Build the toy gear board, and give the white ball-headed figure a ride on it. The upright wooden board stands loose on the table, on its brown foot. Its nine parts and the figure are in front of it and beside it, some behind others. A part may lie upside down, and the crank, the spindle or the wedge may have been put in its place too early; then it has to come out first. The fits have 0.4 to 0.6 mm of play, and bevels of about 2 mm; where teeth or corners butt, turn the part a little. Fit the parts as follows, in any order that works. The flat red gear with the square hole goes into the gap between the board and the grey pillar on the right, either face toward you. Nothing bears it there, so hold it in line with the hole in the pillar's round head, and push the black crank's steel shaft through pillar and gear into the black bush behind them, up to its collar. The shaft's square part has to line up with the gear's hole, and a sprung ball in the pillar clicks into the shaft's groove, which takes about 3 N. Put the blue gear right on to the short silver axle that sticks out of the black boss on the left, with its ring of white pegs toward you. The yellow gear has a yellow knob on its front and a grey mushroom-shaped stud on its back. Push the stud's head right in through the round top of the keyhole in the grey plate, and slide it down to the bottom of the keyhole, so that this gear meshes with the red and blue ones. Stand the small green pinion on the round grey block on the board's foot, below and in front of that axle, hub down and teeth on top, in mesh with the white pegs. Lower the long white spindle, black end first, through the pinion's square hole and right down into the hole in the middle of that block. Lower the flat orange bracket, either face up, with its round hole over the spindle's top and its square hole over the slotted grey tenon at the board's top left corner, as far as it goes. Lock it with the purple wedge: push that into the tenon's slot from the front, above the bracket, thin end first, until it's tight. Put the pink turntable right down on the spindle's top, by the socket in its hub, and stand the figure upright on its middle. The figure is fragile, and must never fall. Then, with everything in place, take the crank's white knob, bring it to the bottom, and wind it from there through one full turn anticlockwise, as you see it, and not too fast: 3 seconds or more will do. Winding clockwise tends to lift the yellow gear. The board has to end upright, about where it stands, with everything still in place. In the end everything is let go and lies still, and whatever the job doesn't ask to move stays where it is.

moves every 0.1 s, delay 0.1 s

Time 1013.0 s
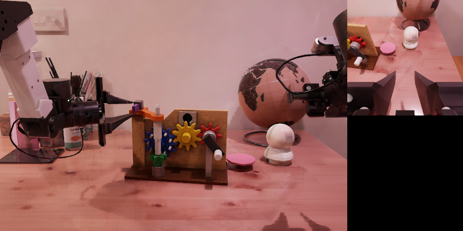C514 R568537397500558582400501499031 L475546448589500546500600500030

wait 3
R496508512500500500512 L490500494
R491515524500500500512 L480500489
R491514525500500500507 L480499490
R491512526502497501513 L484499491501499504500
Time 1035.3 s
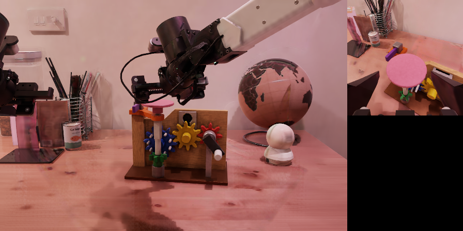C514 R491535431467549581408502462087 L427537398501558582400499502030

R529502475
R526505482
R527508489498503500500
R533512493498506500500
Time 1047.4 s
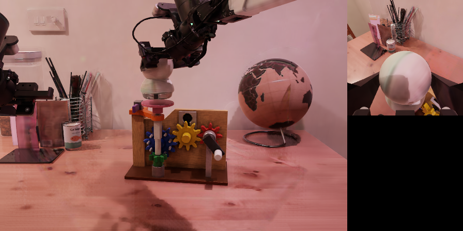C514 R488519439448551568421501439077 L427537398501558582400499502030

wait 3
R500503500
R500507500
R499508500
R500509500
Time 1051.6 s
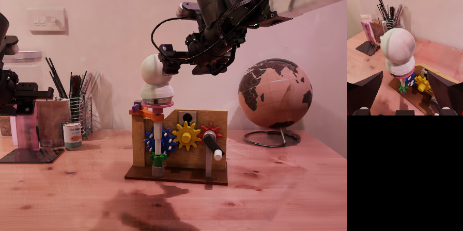C514 R502521423456549576413498451074 L427537398501558582400499502030

R517522493504513506490
R517524493503513506494
R517526494503513506490
R517526495503514507490
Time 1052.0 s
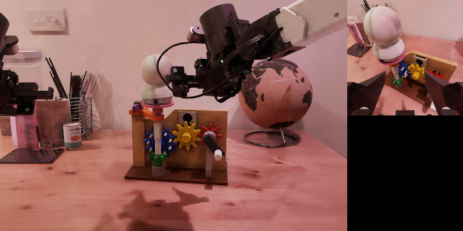C514 R508532419466544583407494465062 L427537398501558582400499502030

R518528494503514507494
R518527496504514507489
R518529497504514507490
R517528497503513506494
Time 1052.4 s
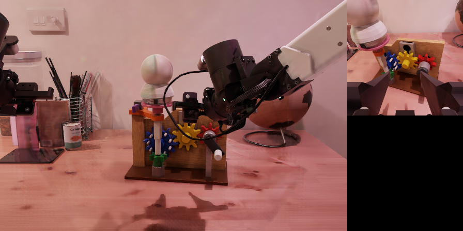C514 R515544417477540589403488480048 L427537398501558582400499502030

R516528498503514507500
R515526500503513507500
R514523501503512506500
R510515501503509505500
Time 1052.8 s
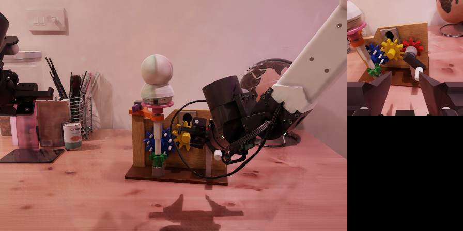C514 R520556416489537592402482495045 L427537398501558582400499502030

R508511503503508504500
R507510505503507503500
R507509505502507503500
R506507504501506502500
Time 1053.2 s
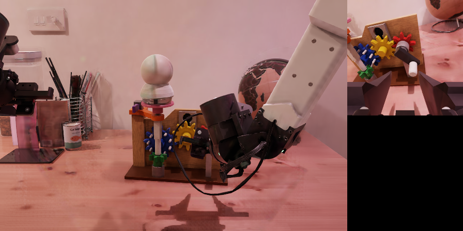C514 R522562417496535594402478503045 L427537398501558582400499502030

R506506503501505502500
R506506503501505502500
R506505503501505502500
R506506503501505501500
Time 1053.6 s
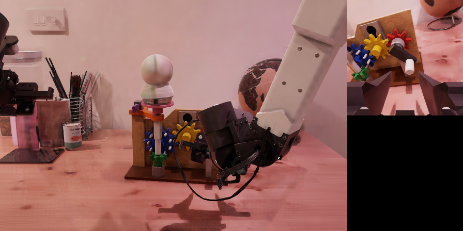C514 R523565418500534594403475509045 L427537398501558582400499502030

R505504503501504501500
R504502502
R503499501
R503499500
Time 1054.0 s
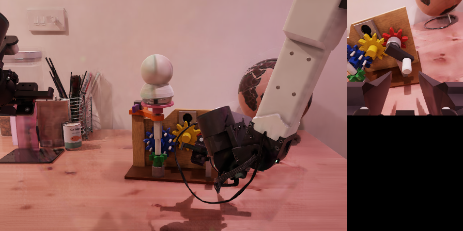C514 R524566419502534594404474512045 L427537398501558582400499502030

R503500499
R503500499
R502500499
hold
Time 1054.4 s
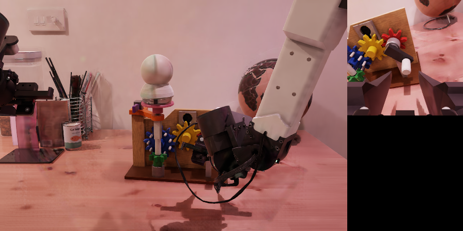C514 R524566419503533594404474512045 L427537398501558582400499502030

hold
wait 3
R501503507
R501505512
R499503512
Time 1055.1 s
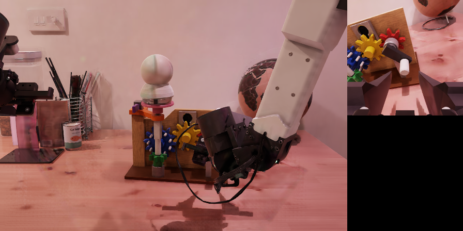C514 R525567420504534594404474514045 L427537398501558582400499502030

R497501510
R497501510
R497502509501498500500
R497502509
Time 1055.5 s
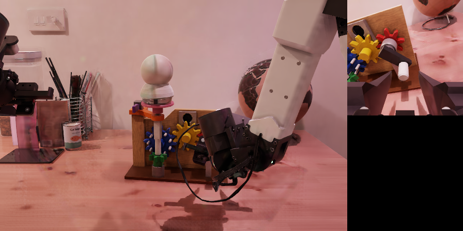C514 R526568424504534594404474514045 L427537398501558582400499502030

R497501509
R498500509
R498501507
R497500504
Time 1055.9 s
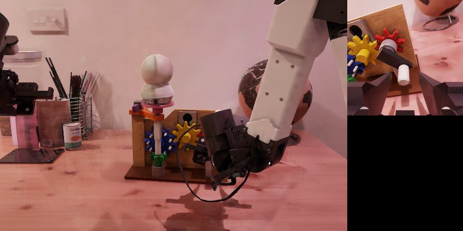C514 R526569427504533594404474513045 L427537398501558582400499502030

R497499501
R497499501500499500460
R498500501500499500460
R498500501500499500469
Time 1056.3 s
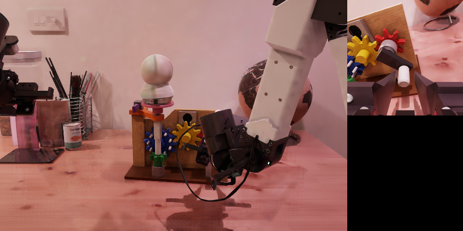C514 R526569427504533594404474513024 L427537398501558582400499502030

R499500500500499500483
R499500500500499500483
R499500500500499500483
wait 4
R498501501
R497503502
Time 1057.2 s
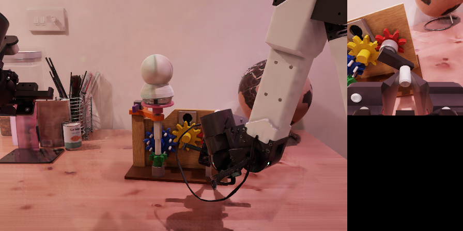C514 R525569427503533594404474512018 L427537398501558582400499502030

R493505502
R492505502
R494504502
R494502502
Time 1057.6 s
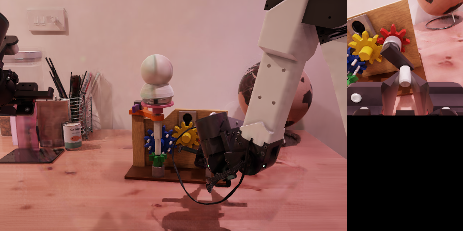C514 R523570428503532595404475512018 L427537398501558582400499502030

R493502502
R491502502
R494501502
R495500502
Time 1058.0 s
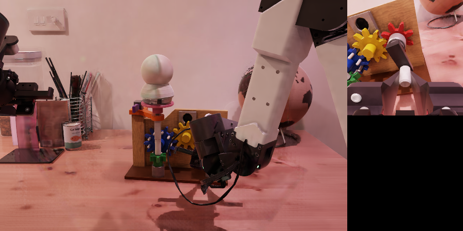C514 R521571428503533595404475512018 L427537398501558582400499502030

R495500502
R496500502
R498500501
hold
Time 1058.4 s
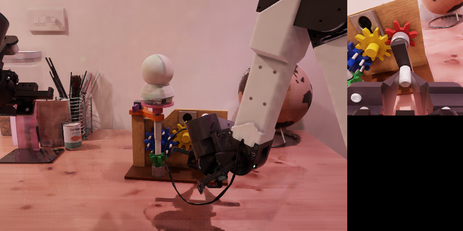C514 R520571428503533594404475512018 L427537398501558582400499502030

hold
R502500501
R504501501
R509500500
R513498500
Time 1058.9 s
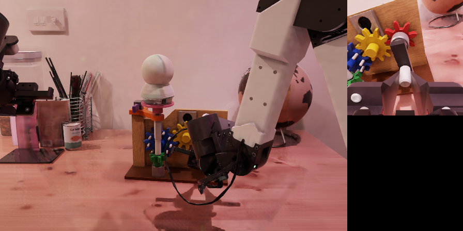C514 R520571428503533595404474512018 L427537398501558582400499502030

R514497500
R513495499
R513493500
R512492500
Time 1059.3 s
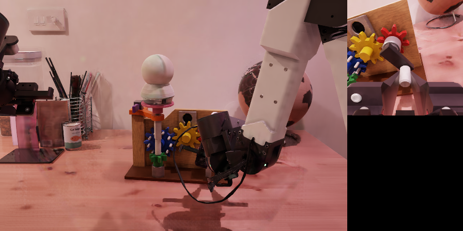C514 R524570428502533594404474511018 L427537398501558582400499502030

R510490500
R509489500
R508488500
R506487500
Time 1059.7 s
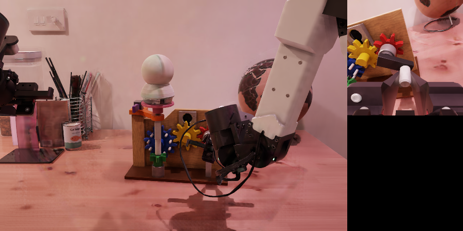C514 R527566427502533594404474511018 L427537398501558582400499502030

R504486500
R502486501
R500486501
R498486501
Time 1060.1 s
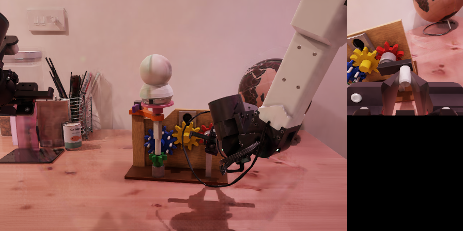C514 R529562427502533594404474511018 L427537398501558582400499502030

R496486501
R495486502
R493486502
R491486503
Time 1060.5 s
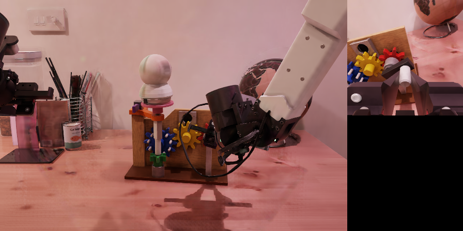C514 R528558427503534594404476512018 L427537398501558582400499502030

R489488503
R488490502
R487491503
R486493503
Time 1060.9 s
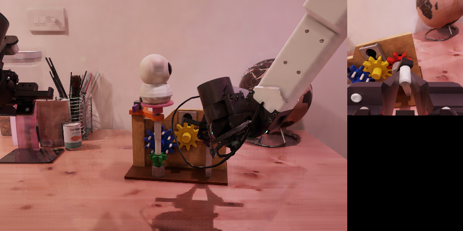C514 R524554428504533594404476512018 L427537398501558582400499502030

R486496503
R487498503
R487500503
R488501503
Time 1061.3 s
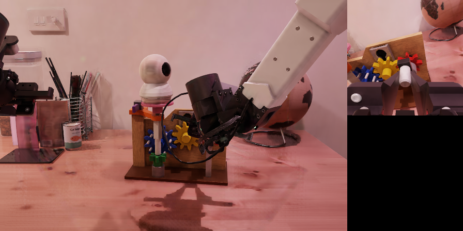C514 R519553428503533594404475512018 L427537398501558582400499502030

R489503503
R489505503
R490506502
R491507502
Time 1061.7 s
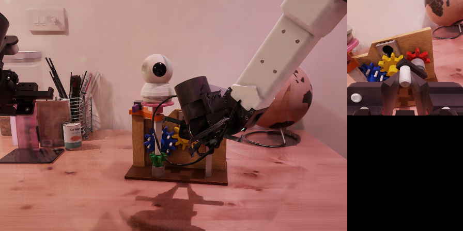C514 R514555429503533594404475512018 L427537398501558582400499502030

R492508502
R493509502
R494510502
R495510502
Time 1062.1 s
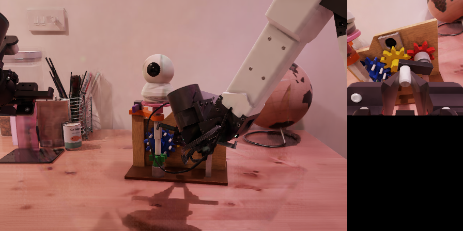C514 R511559429503533594404475512018 L427537398501558582400499502030

R497510502
R498510502
R501510501
R502511501
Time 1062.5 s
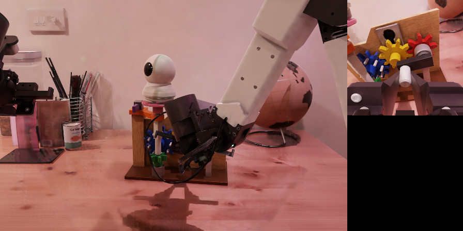C514 R511563430504533594404476512018 L427537398501558582400499502030

R504511501
R505511501
R507511500
R508510500
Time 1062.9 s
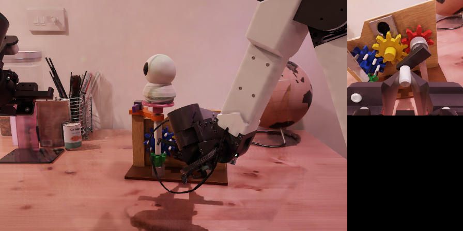C514 R512567429503533595404475512018 L427537398501558582400499502030

R510509500
R511508500
R513506500
R513505500
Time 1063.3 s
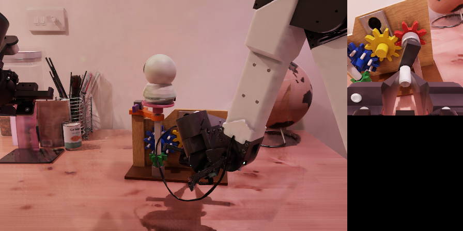C514 R515570429503532595404474512018 L427537398501558582400499502030

R510504500
R508502500
R510501500
R511501500
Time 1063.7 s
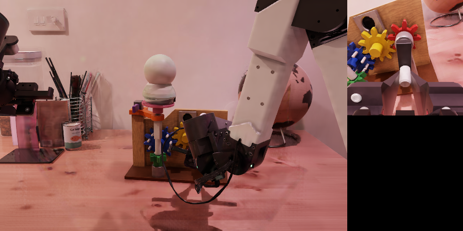C514 R518571429502533595404473511018 L427537398501558582400499502030

R508500500
R507499500
R508499500
R507499501
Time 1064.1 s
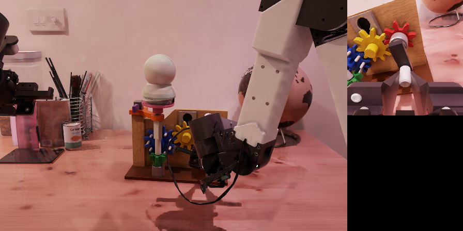C514 R520571428502533594404474511018 L427537398501558582400499502030

R504499501
R503499501
R503499501
R503499501
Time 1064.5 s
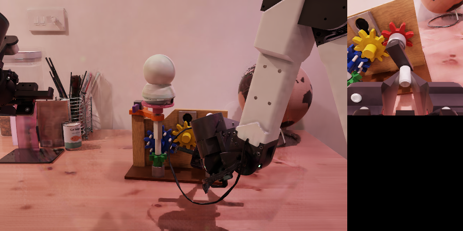C514 R521571428502533594404474511018 L427537398501558582400499502030

R503499501
R502500501
R502500501
R502500501
R502499501
R502499501
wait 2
R501500500500501500519
R501500500500500500519
R500500500500500500515
R495501497
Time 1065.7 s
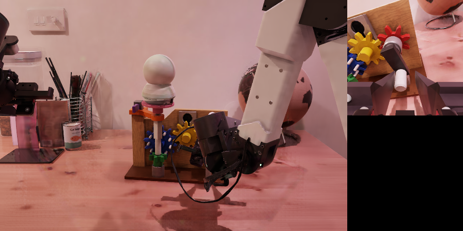C514 R523570429504533594404475513034 L427537398501558582400499502030

R496502497
R497502498
R498502498
R499501499
